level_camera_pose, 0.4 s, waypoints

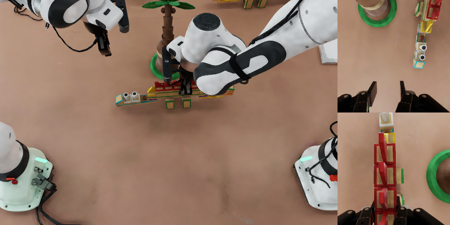R 31 929 498, -17 98 -3, -5 2 100, 32. L -220 785 574, 0 100 0, 20 0 -98, 42. Camera 1048, -2 92 40, 100 2 0
R508732374483598497495502600032 L445696394500600500520500402042

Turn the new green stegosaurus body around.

R508734376480598498492500600000 L445696394501600500520500402042
